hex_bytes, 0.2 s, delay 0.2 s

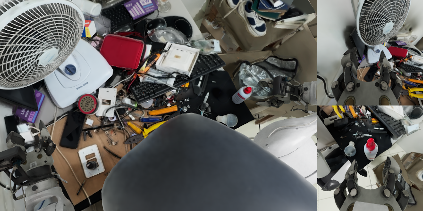R 391 888 262, -80 57 16, 20 0 98, 79. L -349 634 87, -38 9 92, 92 1 38, 60. Camera 1009, 0 97 23, 100 0 0

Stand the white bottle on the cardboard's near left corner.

8008008008008008005608837FA83080B8277F47CA
